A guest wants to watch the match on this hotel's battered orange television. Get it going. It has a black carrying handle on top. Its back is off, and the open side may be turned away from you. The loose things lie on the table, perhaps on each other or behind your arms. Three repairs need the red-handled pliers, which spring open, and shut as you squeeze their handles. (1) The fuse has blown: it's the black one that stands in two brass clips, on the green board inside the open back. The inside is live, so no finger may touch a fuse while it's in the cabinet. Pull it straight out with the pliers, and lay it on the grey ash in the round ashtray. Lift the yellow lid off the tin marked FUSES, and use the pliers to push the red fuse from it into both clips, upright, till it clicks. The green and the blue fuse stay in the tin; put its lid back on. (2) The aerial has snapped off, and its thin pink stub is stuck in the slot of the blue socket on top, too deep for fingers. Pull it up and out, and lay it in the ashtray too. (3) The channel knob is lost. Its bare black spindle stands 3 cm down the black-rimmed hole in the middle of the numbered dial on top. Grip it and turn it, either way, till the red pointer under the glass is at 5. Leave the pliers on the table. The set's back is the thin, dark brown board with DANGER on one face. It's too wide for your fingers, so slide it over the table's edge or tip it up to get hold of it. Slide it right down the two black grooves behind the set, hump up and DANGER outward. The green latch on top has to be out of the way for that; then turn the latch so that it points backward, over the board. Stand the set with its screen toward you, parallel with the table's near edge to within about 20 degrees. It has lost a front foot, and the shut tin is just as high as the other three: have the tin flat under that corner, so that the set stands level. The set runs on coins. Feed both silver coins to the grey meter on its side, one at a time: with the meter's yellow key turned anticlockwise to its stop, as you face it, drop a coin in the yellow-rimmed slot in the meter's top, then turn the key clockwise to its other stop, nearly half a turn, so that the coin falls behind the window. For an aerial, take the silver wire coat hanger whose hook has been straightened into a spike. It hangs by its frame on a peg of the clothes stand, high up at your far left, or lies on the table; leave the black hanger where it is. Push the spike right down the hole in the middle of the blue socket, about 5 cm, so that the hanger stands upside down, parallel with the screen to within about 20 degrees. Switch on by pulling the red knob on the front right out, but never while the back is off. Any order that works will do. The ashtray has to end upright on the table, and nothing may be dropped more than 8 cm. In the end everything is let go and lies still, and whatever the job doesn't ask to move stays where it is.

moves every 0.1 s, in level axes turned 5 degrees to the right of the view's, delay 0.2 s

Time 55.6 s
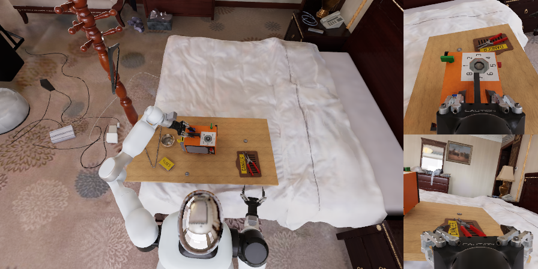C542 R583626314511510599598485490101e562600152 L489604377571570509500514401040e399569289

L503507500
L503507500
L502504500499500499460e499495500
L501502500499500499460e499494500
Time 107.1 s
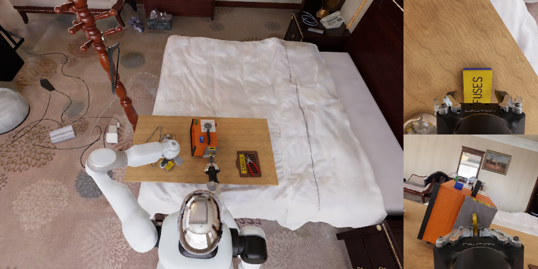C542 R517623355488508599596474514007e576636207 L445646343479597515444501417077e397530284

L498501499499501500460
L498501499500500500460
L498501499500499500460
L498501499500499500460
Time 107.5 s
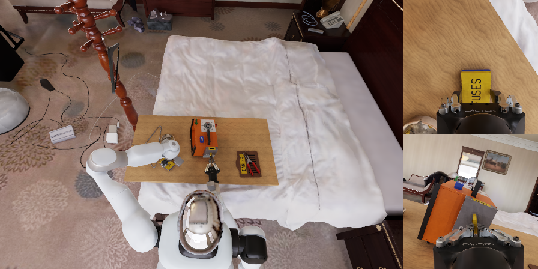C542 R517623355488508599596474514007e576636207 L445647343479597515443501417057e397531284

L499501498499500500460
L499501498
L499501498
L499501498
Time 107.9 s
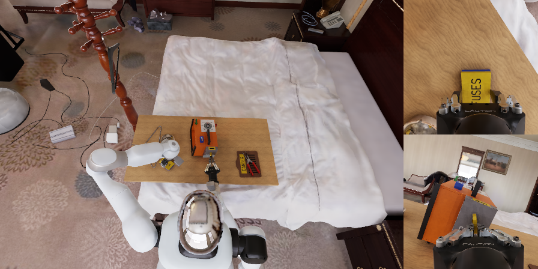C542 R517623355488508599596474514007e576636207 L445647343480597515443501418057e397530284

L499501498
L499501498
L499501498
L499501498
L499501498
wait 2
L500494499
L500487499
L485479494501497499490
L471476488502494497490
L458488480501492497490
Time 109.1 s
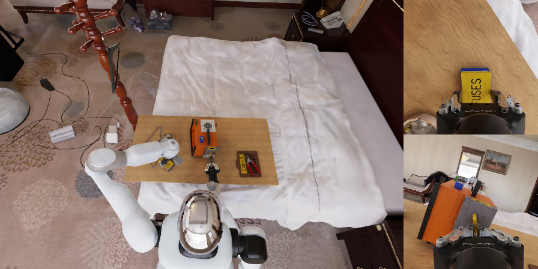C542 R517623355488508599596474514007e576636207 L443642342479597514445500416057e393530280

L452500475500492499490
L448508472500492501490
L449509474500492502490
L459513480499494501490
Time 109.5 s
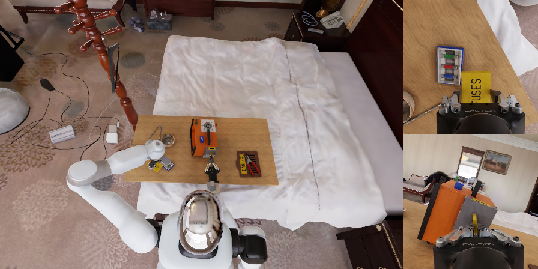C542 R517623355488508599596474514007e576636207 L423640332479597512456502410057e382531264

L469517487500495501490
L484517495501497501490
L495516499
L499508502
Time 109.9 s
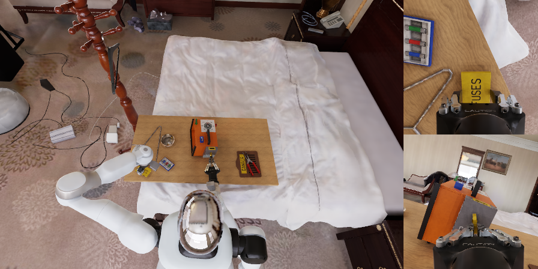C542 R517623355488508599596474514007e576636207 L410647326477597509462500407057e376535255

L499501502
L499499503
L499499503
L499499502
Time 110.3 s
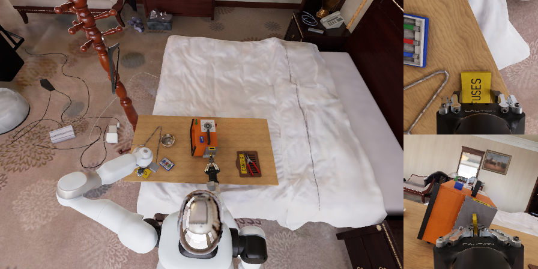C542 R517623355488508599596474514007e576636207 L409649326477597510463500407057e376536255

L500499502
L500499502
L500499502
L500499502
L500499502
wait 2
R500500500500500500514 L501500501500501500515
R500500500500500500507 L500500501500501500515
R500504500499500500518e513499510 L500500501500500500513
R499508500498500499513e517499512
R498504496499497498509 L500495500
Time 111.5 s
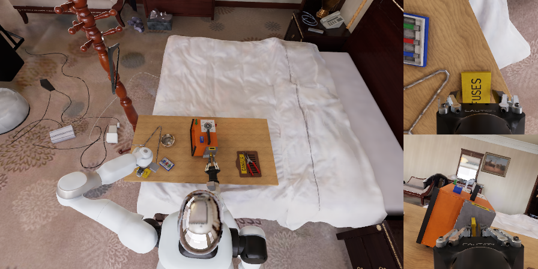C542 R517621355489507599596475513018e578636207 L409649326477597510462500408071e376536255

R499502491499495499500 L501489500
R504498482499491498500 L503478499
R507494475500487495500e554478490 L504471499
R516499485503485485506e568470502 L504475500
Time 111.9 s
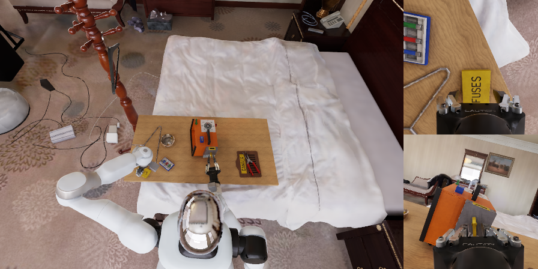C542 R517620351481507598594473521027e589632209 L409645326476597509462500407071e376535254

R522506497505484477506 L503482500
R528510504506484475509 L502492499e502490498
R527509504507484475506 L501497500e503488500
R529512505507485474509
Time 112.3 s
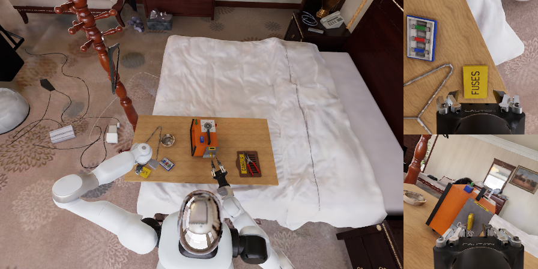C542 R523620347459508591576448539034e614619211 L411637326477597510462501407071e376533252

R529513505506485474506
R530512506506485474508
R530511506507485474506
R531511507507486474509e523460513 Le504490502
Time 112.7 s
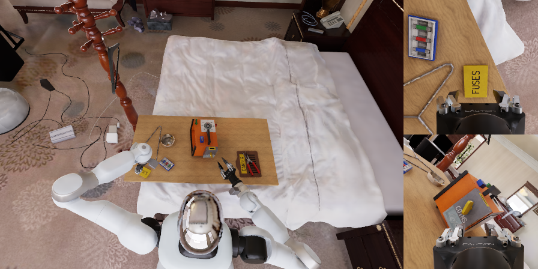C542 R533623347443517580541421546043e633599218 L410637326476597510462500407071e376530252

R531511507506486475506e517465512 Le504488502
R531510507506486475508
R532510508507486474506
R532509507507486475509
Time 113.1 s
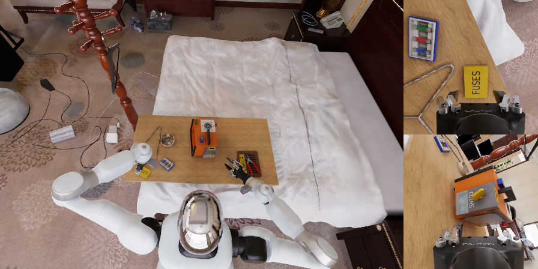C542 R543626348434532568498409541052e642583223 L410637326477597510462500407071e377528252

R532509507506486475506
R531509507506486475508 Le503492501
R531507508507486476506 Le504491502
R531508508507486476509
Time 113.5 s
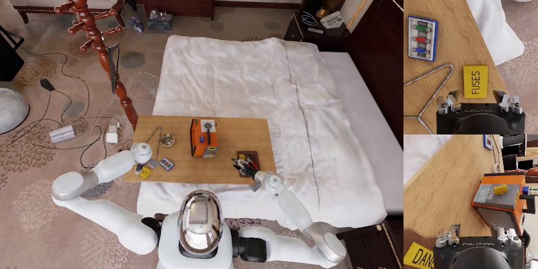C542 R553629349434551556456414526061e645575228 L411637326477597510462500407071e378528252

R531507508507486476506
R529506508507486477506
R528506508507486477500
R528506507507486476500
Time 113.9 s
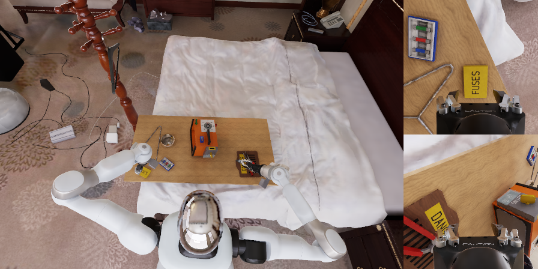C542 R563632350442566548427432506069e645574232 L410637326477597510462500407071e378526253

R527506506507486476500e506460517
R529506505507485476500 Le503493501
R532507505507484474500 Le504492501
R531506505506485475500e501461514
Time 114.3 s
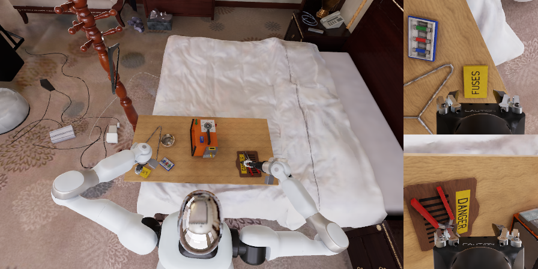C542 R574635352459580544409465478071e646565239 L411637326477597510462500407071e378525253

R531505505507485475500e499466512
R525503504506489481500e499476507
R514501502503494489500
R506500502501497496500
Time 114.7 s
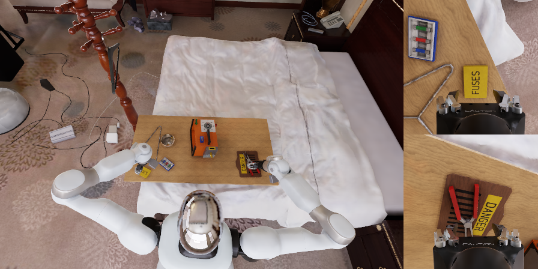C542 R584638353476586545409496458071e646553243 L410637326477597510462500407071e379524253

R502500502
R503501502
R503501502
R503501502
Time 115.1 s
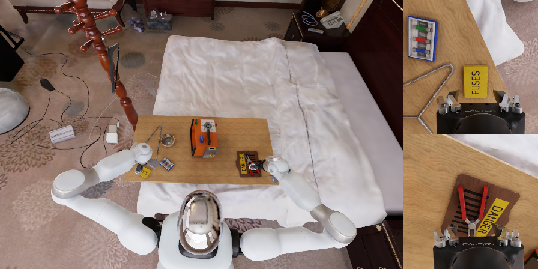C542 R584638353477587545411500455071e646551244 L410637326477597510462500407071e379524253

R503501502
R503501502
R503501502
R502500501
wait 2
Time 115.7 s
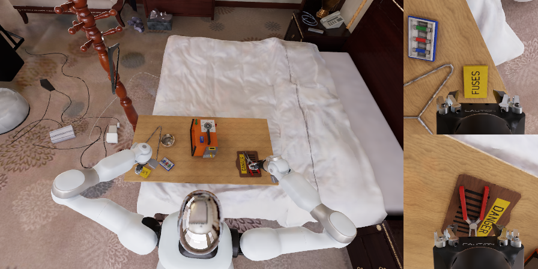C542 R585638354477586545410500456071e646551244 L410637326477597510462500407071e379524253

R501504500
R502508499
R503513498
R502514498
R502513498
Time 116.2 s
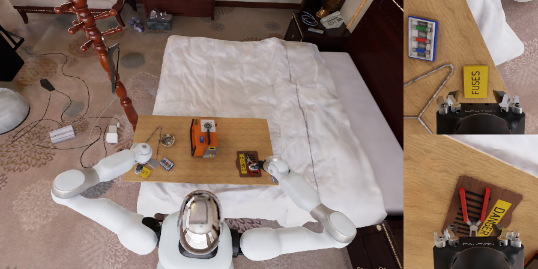C542 R586640353478586545410500456072e646551244 L410637326477597510462500407071e379524253

R501510498
R501508500
R500508501
R500508501e498494507
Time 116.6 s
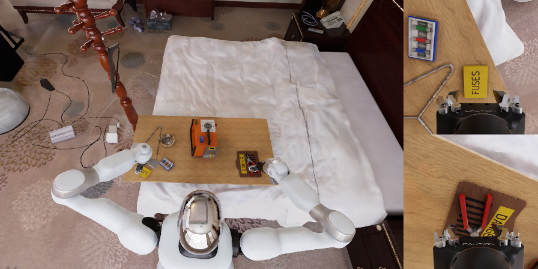C542 R586644353478586545410500456072e646551244 L410637326477597510462500407071e379524253

R500508501e498493507
R501506502
R500503502500501500472
R500501501500501500472
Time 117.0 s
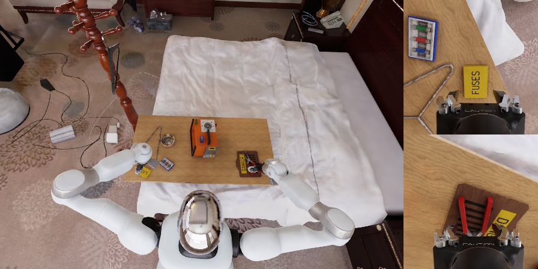C542 R586648353477586545410500456072e646550246 L410637326477597510462500407071e379524253

R500501500500500500481
R500501500500500500495
hold
hold
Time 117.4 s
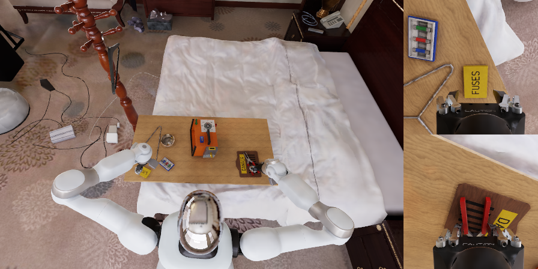C542 R586648354478586545410500456048e645550247 L410637326477597510462500407071e379524253

hold
R500500499500500500507
R500500499
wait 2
R500496499
R500492500
R489484500500505500500
R478479499501510500500
R454485494501518500500
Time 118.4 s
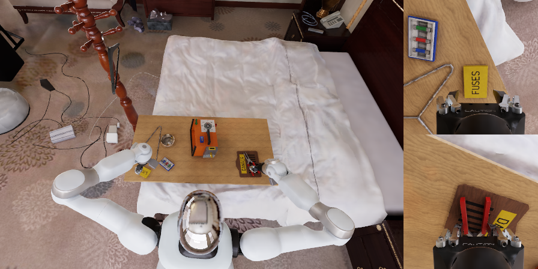C542 R586646353480587545408500461048e645550248 L410637326477597510462500407071e379524253

R439494491501525500500
R428500485500528500500e470503571
R426501483499529500500e456508583
R427500484499526500500
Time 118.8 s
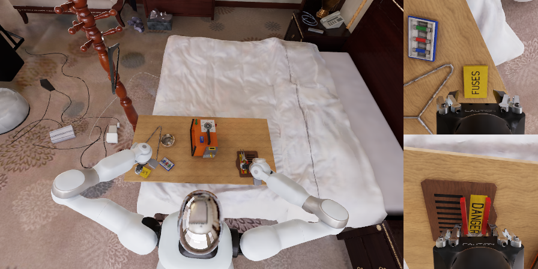C542 R567642351498586551400500496048e637551264 L410637326477597510462500407071e379524253

R431499488500526501500
R443505492500523501500
R453511495500518500500
R476516498500510500500e460495526
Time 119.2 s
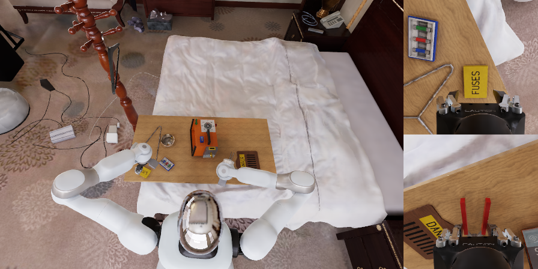C542 R540643345518586547406500535048e616554293 L410637326477597510462500407071e379524253

R491516501e482487512
R504507504
R501501502
R499499502
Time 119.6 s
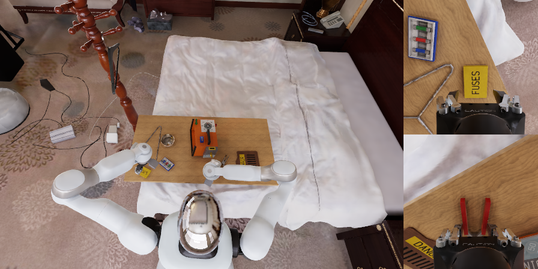C542 R534649344522587545410500543048e603554302 L410637326477597510462500407071e379524253

R499499502
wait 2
R500499501501500500523 L507500501501498498500
R500500501501500500523 L514500501502495496500
R499500500500500500515e494484503 L532501502503490492500
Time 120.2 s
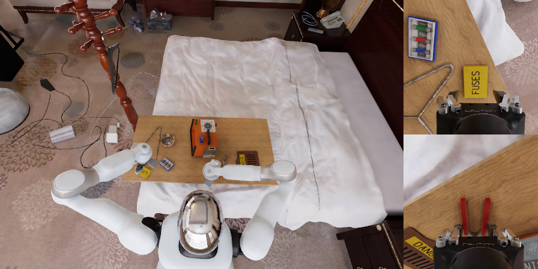C542 R534649345522586545410500543054e602553302 L411637326477597510463501407071e379524254

Re492479504 L546502503504486489500
R501492502 L556501505506484487500
R501488499 L561501505506482485500
R500474495 L563501504506481484500
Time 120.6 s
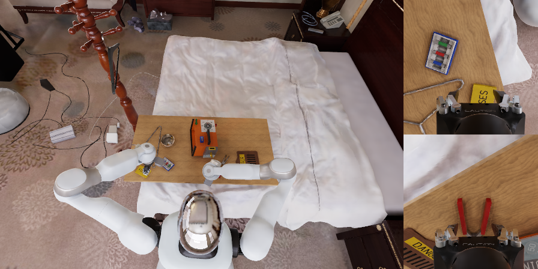C542 R534648345522586545410500543069e601547303 L429637327490599513484511402071e381524257

R500462494e500462495 L562501505506481485500
R523468499e520461482 L557500505506479487500e537454526
R550478505 L560502504506478486500e527480525
R564488502 L563503503506479485500e514505525
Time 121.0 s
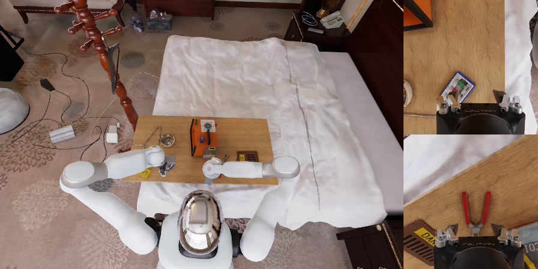C542 R537636344521586546410499543069e606539298 L455637330509597521515520403071e387519265

R560488503 L563503501506482485500
R556489502e541489455 L564502501506482484500
R552490502e535491456 L565501501505482484500
R537492501 L564502501505483485500e531514540
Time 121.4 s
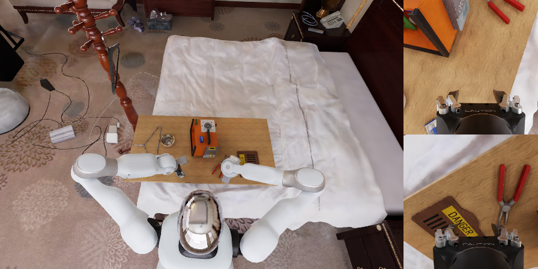C542 R562631345521586545410500543069e624534283 L480638333521591536550522416071e395521277

R523496500 L564502502506483485500e536520543
R509498500 L563502500505482485500
R503500500 L565502499505482484500
Re497491501 L560502501505484486500
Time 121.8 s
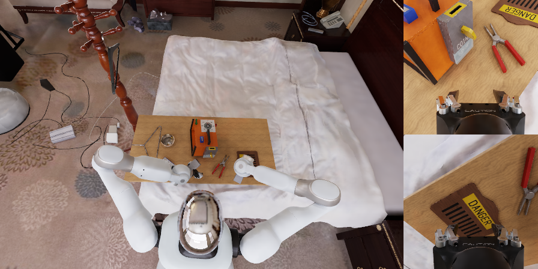C542 R573629346522586545410500544069e631532273 L506638335529581552576513437071e408531293

Re496489501 L555503501504485487500e544549530
L539501502503489491500e530540519
L526502500501494494500
L511499503501497497500
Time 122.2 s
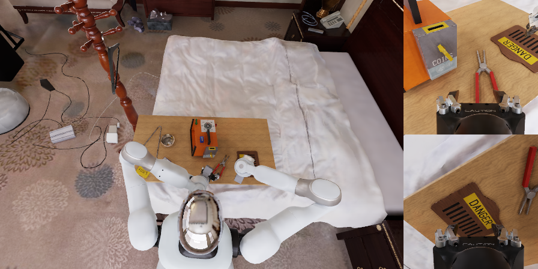C542 R573629346522586546410500543069e631530272 L527639335529572563589502455071e423545305

L504500501
L501499502
hold
hold
